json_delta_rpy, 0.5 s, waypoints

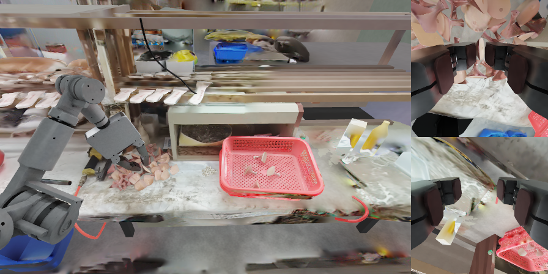R 420 -773 220, 37 -2 -93, -50 84 -21, 74. L 695 290 58, 23 -22 -95, 52 -79 31, 26. Base. Camera 56 3 701, 80 0 -60, 0 -100 1

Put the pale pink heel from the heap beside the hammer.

{"right": {"position": {"x": 0.0, "y": -0.1, "z": 0.1}}, "left": {"position": {"x": 0.5, "y": 2.4, "z": -2.8}, "rotation": {"roll": -2.3, "pitch": 0.2, "yaw": 3.8}, "grip": 0.32}}
